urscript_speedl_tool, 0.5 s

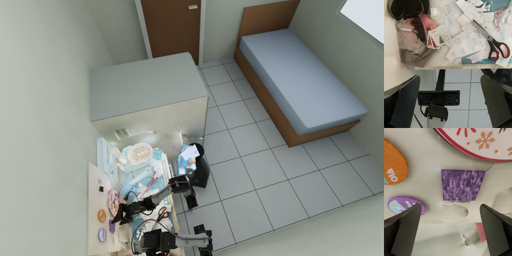R -482 1340 113, -94 20 -28, 22 98 -3, 84. L -204 1265 -11, -46 87 -14, -26 2 96, 87. Camera 1583, 0 85 52, 100 0 0

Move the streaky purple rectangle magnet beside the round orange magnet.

speedl(in_tool([-0.001, 0.005, 0.023, 0.00, 0.00, 0.00]), a=5) # right
rq_move(13) # right
speedl(in_tool([0.000, 0.000, 0.000, 0.00, 0.00, 0.00]), a=5) # left
rq_move(0) # left
